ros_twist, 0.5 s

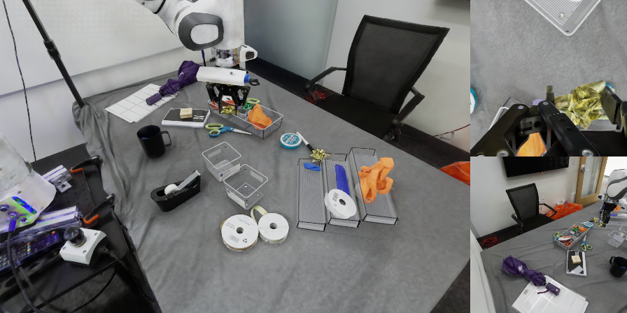R 637 -108 171, -3 2 -100, -63 78 4, 53. Camera 266 -730 624, 39 63 -68, 82 -57 -5

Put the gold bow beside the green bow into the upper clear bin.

twist: {linear: {x: -0.079, y: -0.078, z: 0.005}, angular: {x: 0.00, y: -0.01, z: 0.08}}
gripper: {position: 0.053}
